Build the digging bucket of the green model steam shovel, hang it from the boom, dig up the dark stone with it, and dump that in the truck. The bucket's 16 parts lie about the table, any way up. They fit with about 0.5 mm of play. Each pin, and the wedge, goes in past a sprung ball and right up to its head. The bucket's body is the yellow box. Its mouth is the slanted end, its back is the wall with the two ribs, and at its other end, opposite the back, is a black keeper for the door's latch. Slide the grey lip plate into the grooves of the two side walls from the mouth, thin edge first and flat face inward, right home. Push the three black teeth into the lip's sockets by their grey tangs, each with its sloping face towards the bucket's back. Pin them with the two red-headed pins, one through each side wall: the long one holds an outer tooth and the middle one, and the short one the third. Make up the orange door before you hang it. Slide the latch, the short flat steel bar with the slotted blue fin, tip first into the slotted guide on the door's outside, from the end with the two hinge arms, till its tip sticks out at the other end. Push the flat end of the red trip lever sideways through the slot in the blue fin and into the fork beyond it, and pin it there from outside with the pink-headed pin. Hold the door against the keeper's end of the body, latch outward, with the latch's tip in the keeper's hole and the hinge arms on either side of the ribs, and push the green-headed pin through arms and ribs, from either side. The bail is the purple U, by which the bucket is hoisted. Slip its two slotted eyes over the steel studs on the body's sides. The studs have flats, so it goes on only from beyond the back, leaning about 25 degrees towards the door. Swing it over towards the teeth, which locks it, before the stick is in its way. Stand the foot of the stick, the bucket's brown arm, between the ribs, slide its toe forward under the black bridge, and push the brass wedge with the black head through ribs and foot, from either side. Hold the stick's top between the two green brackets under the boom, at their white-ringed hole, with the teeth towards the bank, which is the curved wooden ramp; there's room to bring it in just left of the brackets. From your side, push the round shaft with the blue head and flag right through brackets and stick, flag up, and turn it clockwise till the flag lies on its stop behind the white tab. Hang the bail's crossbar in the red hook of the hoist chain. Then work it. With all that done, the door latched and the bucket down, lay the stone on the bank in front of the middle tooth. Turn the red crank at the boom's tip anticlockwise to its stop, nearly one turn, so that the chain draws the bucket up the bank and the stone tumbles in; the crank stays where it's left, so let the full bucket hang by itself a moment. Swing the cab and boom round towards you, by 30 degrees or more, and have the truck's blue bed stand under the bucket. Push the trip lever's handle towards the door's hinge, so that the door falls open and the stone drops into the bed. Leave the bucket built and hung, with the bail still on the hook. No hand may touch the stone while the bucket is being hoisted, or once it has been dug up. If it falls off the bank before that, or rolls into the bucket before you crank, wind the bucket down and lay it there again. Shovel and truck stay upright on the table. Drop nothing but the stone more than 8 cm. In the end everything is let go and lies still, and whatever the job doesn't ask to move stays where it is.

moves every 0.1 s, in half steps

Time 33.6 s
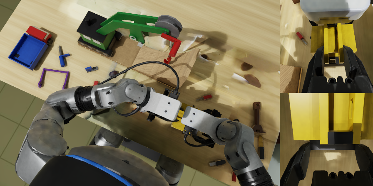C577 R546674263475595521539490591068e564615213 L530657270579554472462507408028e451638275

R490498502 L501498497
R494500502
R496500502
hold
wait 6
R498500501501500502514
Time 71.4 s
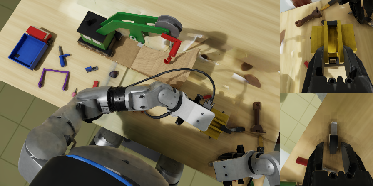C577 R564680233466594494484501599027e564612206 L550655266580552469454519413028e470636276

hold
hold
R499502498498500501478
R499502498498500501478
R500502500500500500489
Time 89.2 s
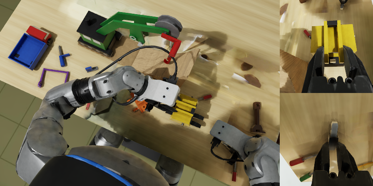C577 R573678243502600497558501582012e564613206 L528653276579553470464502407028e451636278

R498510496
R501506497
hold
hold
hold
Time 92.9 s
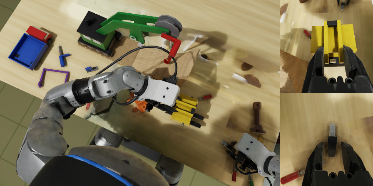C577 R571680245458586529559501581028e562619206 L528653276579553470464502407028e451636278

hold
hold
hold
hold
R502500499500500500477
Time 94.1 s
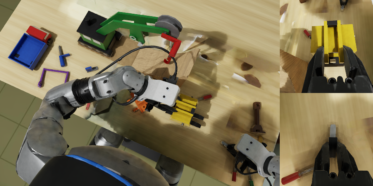C577 R571680245458586529559501581012e562618206 L528653276579553470464502407028e452636278

hold
hold
R500472506 L521502478503510497490
R502444510501500497490 L543506458503518492490
R501446513 L538506462504516494490
R502446532507500495490 L534508466505514496490
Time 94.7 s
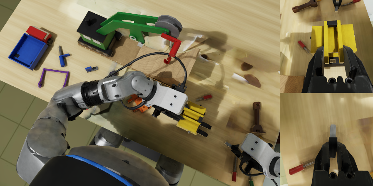C577 R571674245459587528559502581012e563614203 L534653271578551464457504410028e456637277

R504448542508500492490 L533508469505512496490
R510444544507500491490 L537504465504514494490
R507452538507500491490 L528504473503512497490
R501478519507500491490 L525504477503510497490
R499498503506500489490 L523504477503510497490
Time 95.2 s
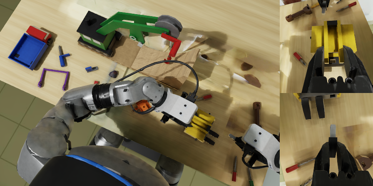C577 R572667250463588530558497581012e564610203 L540654265577549459450507414028e462637276

R497508499506500489490 L521502478503510497490
R500508500506500489490 L518502482503508497490
R503506501506498489490 L515502483503506497490
R502504499506498489490 L515500483503506497490
R503504501506498489490 L515498485503506497490
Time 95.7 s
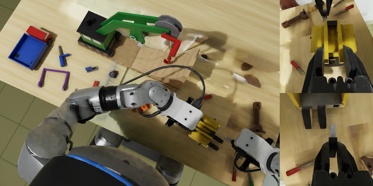C577 R570670248468589531558493581012e563610200 L543655262576549456446509416028e465637276

R502504499506498489490 L515498485503506497490
R503502503505498491490 L512498488501506497490
R504498505504500494490 L508498492
R505494507 L504498494
R505494507 L502498495
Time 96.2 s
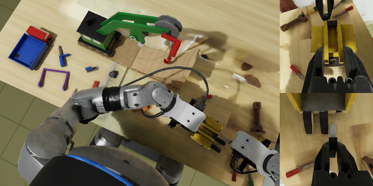C577 R570671248470590532557490581012e563610199 L545656261575548455445510417028e467637275

R507494506 L504496494
R507494506 L502496495
R507494506 L502496495
R507494506 L502496495
R507494506 L502496495
R507494506 L502496495
R506494504 L502496495
R503496503 L501498497
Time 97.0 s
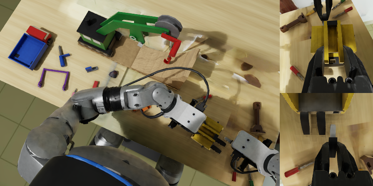C577 R571671248471590533558489581012e563609199 L545655261575548455444510418028e467637275

hold
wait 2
R496500506
R492502512500498500490
R494502511
R491504510
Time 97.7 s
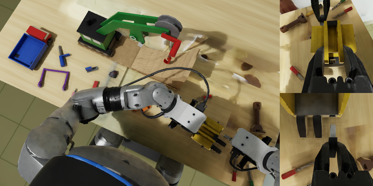C577 R570670250472590534557488581012e563610199 L545655261575548455444510418028e467637275

R489506509496498502490
R489506509
R490504506
R488504503
R487504505
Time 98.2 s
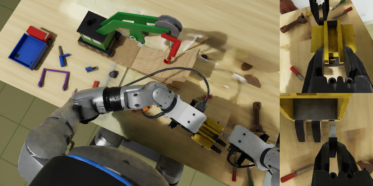C577 R569671251471590532557489582012e563610200 L545655261575548455444510418028e467637275

R485504506
R490502506
R493500505
R496502502
R496502502
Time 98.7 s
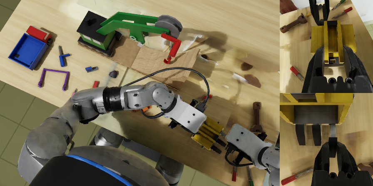C577 R568671252471590532557489582012e563611200 L545655261575548455444510418028e467637275

R496502502
R496502502
R496502502
R496502502
R496502502
R496502502
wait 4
R501498497
R504498494504500498490
R502498495
R502496499
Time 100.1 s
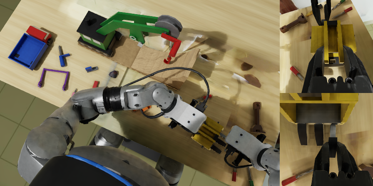C577 R567672251471590533556488582012e563611200 L545655261575548455444510418028e467637275

R499496503
R499496503
R497498503
R493500505
R489500509
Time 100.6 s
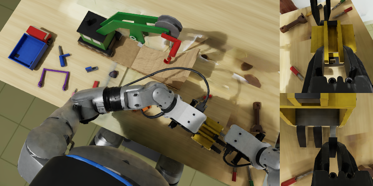C577 R567671252471590533556487582012e563611200 L545655261575548455444510418028e467637275

R487502510
R489502509
R489502509
R489502509501500502490
R489502509
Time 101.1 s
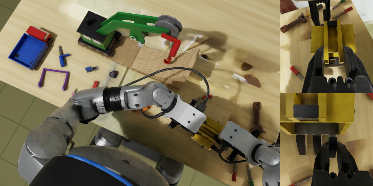C577 R564672254471590534556488582012e563612201 L545655261575548455444510418028e467637275

R489504509
R489506511501498502490
R490506508
R492502506 L501496497
R494500502 L502494495
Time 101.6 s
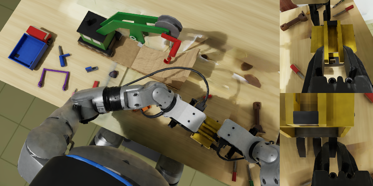C577 R563672256471589534556488582012e563613202 L545656261575549456445510417028e467637276

R494500502 L502496495
R494500502 L502496495
R497498499 L502494495
R500496494500500500490 L502494495
R501494493 L502496495
R502494495 L502496495
R501496497 L501496497
hold
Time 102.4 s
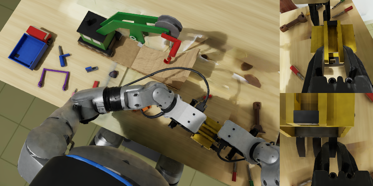C577 R564672255471590534556487582012e563612201 L545656261575548455444510418028e467637275

hold
hold
hold
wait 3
R506484493500500500514
R514466486500500500508
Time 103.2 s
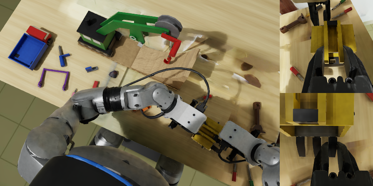C577 R564670254471590533556488582017e563610200 L545655260575548454444510418028e467637275

R518454482500508500505
R520454481503516503500 L500504504
R517468484504530505500 L500504504
R519480488504540505500 L499504503
R518488490504544505500 L499504503
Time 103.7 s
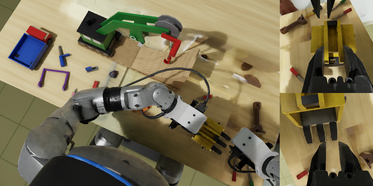C577 R568664248475589538570490570020e562602194 L545655260575547454444510418028e467637275

R519490488504546505500 L499504503
R519490488507546506500 L499504503
R518492486506546504500 L499502503
R516494482506546504500 L499504503
R517498478504546505500 L499502503
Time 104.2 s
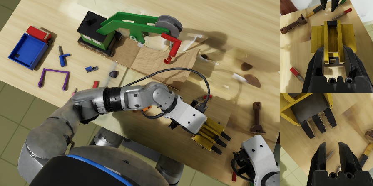C577 R570664243486588546590493542020e560597189 L545655260575547454444510418028e467637275

R516502472504546505500e478500464
R515504468506546504500e474508459 L499504503
R513510458505548502500 L499502503
R513512453503546503500 L499502503
R511514454503542503500 L499504503
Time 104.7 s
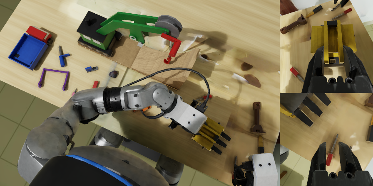C577 R571667234499587550600497508020e554598181 L545655260575547454444510418028e467637275

R510514457503536503500 L499504503
R508514462501530502500 L499502503
R505510476500520500500 L499502503
R502508480500516500500 L499502503
R502510478499514503500 L499502503
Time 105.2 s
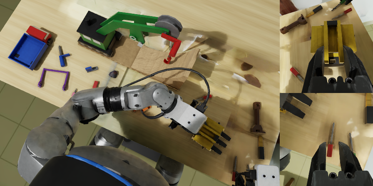C577 R572669229507586551600497491020e550599176 L545655260575547454444510418028e467637275

R502510473499516503500 L499504503
R503510477499514503500
R503510475498516501500
R503510477499514503500
R501510476499514503500
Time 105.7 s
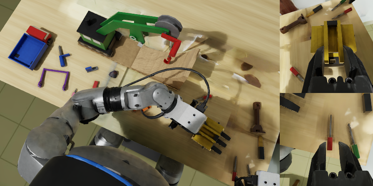C577 R572670225510586551598499481020e547600175 L545655260575548454444510418028e467637275

R501508482498510501500
R501506487498506501500
R501504491
R499504492
R501504491
R501504491
R499504492
R499504492
R499504492
R499504492
R499504492
R499504492
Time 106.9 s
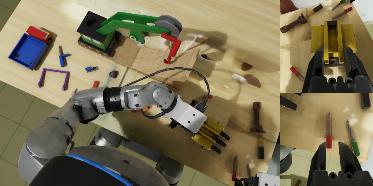C577 R572671224512586550598499478020e547600174 L545655261575548455444510418028e467637275

R499504492
R500502494
R500502496
hold
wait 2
R498514501500500500506
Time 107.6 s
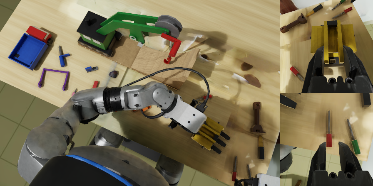C577 R572671224512586550597500478021e546600174 L545655260575548455444510418028e467637275

R495524504498500501506
R493522503
R495522498
R497522497
R499524498
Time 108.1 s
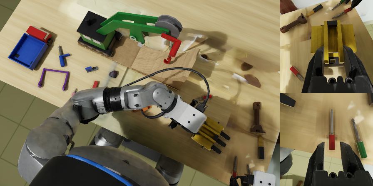C577 R571675225511586550597501477025e547604175 L545655260575548455444510418028e467637275

R498516496
R498514496
R500514500
R501518502
R500516500
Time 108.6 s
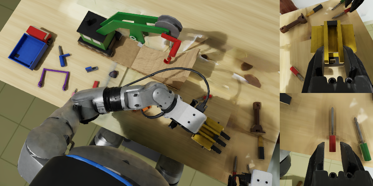C577 R571678225511586550597501477025e547606175 L545655260575548455444510418028e467637275

R499510498
R498506496
hold
hold
hold
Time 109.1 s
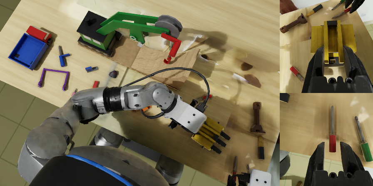C577 R571679225511586550597500477025e547607175 L545655260575548455444510418028e467637275

R498500501500500500474
R499500503500500500474
R501500502500500500487
R498500501500500500490
R498500501500500500490
R498500501500500500490
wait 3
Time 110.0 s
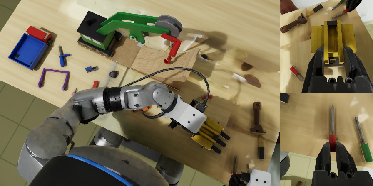C577 R571679225512586550597500477010e547607175 L545655260575548455444510418028e467637275

hold
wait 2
R493476499503502503491 L520492511504490498490
R488452496506504504491 L540486524507482497490
R467454503519510505491 L554482536510474494490
R452468514533516506491 L556480541512472493490
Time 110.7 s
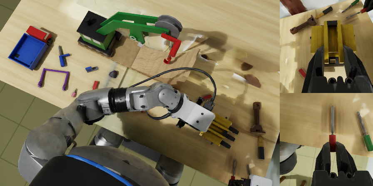C577 R566674223511584553596505473010e544603172 L551653263580547464452514413028e471636275

R446484531538520508491 L537488530507482497490
R454490541533516506491 L518492516504490498490
R463496537524510505491 L504498509
R473498533518508506491 L503496503
R481500532513506505491 L503496501
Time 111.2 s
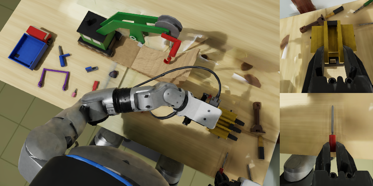C577 R558673231514573567592515464010e536608169 L554652266583547470458517411028e473636274

R483498531510506504491 L503496501
R485500526509504505491 L503496501
R484500520508504503491 L503496501
R488500518508504503491 L503496501
R488500518508504503491 L502496499
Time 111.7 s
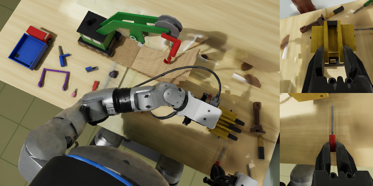C577 R556673235516569571590519461010e534612170 L554652266583547470458517411028e473636274

R489498520508502503491 L502496499
R488498518508502503491 L502496499
R492498512 L502496499
R494498507 L502496499
R495498504
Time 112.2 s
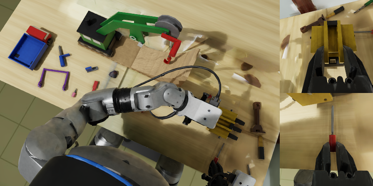C577 R555673238516567573589522460010e534614170 L554652267583547470458517411028e473636274

R497498503
R497498503
R497498503
R497498503
R497498503
R497498503
R497498503
R497498503
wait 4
R498502505498498501490
R494502511496496502490
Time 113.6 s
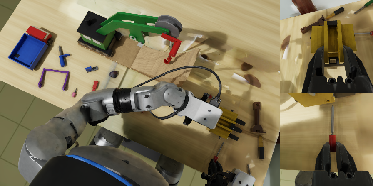C577 R555673239516566573590522461010e534614171 L554652266583547470458517411028e473636274

R492504512497496503490
R496502510
R500500511
R502500510
R504500509
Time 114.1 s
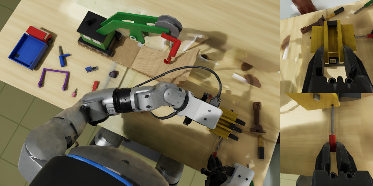C577 R554673242514567573590522463010e536615172 L554652266583547470458517411028e473636274

R502500506
hold
hold
hold
hold
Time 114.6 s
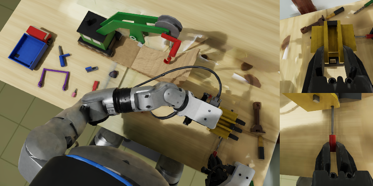C577 R555673242514567573590522462010e536616172 L554652266583547470458517411028e473636274

R502498506
R505496511
R505496513
R507496512
R508494514
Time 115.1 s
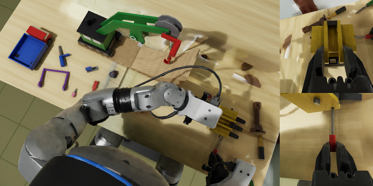C577 R555672244513568572590523462010e538616173 L555652267583547471459518411028e473636274

R508496514 L498500496
R508496514
R508496514
R507496512
R507496512
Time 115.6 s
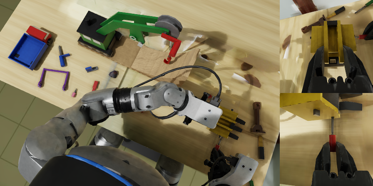C577 R557672247514568572590523462010e540617175 L555652267583547471459518411028e473636274

R509496511
R509496511
R508496514
R508496514502500499490
R508498514
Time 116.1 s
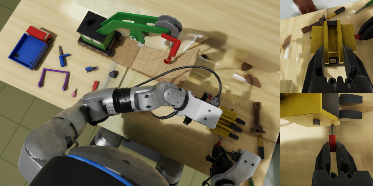C577 R558671250514568572590522462010e542618177 L555652267583547471458518411028e473636274

R510498513
R508498514
R507498512
R507496512
R508496514502498499490
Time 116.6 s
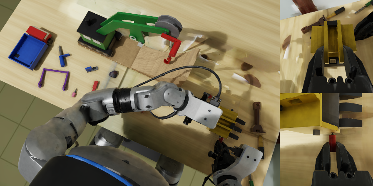C577 R559670253514567573590522462010e543620178 L555652267583547471458518411028e473636274

R507496512
R508494514
R506492515504498498490
R507492517506498498490
R505492513506498498490 L500500496
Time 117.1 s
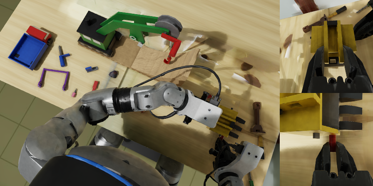C577 R560671254512567573590523464010e545620180 L555652268584547472460518410028e473636274

R506490510506500498490 L500500494
R506490510506500498490 L500500494
R506490510506500498490 L500500494
R504492505 L500500494
R504496498502502499490 L500500494
R504494498 L500500494
R503496497 L500500496
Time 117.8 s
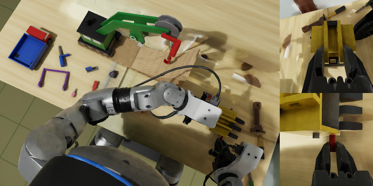C577 R559671254512567573590523464010e544620179 L554652267583548471459518411028e473636274

R501498493500504500490
R503498497
R504498500 L503498501
R505498502 L503498503
R505498502 L503498503
R505498502 L503498503
R505496502 L502498504
R504498500 L502498504
R503498501 L502498504
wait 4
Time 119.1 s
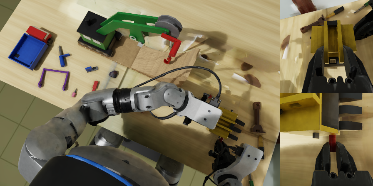C577 R559671253513568573590523462010e544619178 L554652266583547470458517411028e473636274

hold
R499486487500500500517
R495474472500500500517
R502464469498490496513
R510464476500480494500 L500502506
R524476490495472489500 L472496510501496502490
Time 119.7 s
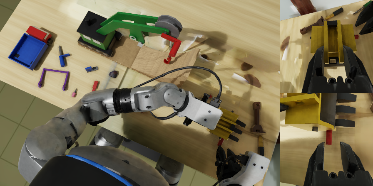C577 R561666248510568573593520468025e544613176 L554652266583547470458517411028e472636274

R532488498494470490500 L440492512500494504490
R532500498491476489500 L434488508497494503490
R530504498491476489500 L431484501497496503490
R526504500490472487500 L427484502494494502490
R524504501491474489500 L431486505497494503490
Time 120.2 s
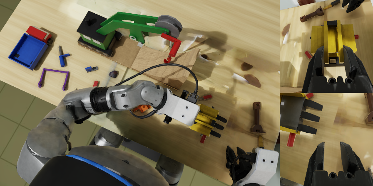C577 R566665248501571570598511487025e550609179 L539650268583549473462514409028e461638275

R518506501489474489500 L431484507497494503490
R513508505489472489500 L427484511497494503490
R511506506491474489500 L432490513495494504490
R508508508490474487500 L433486515494494502490
R504508509488472488500 L430486520495494504490
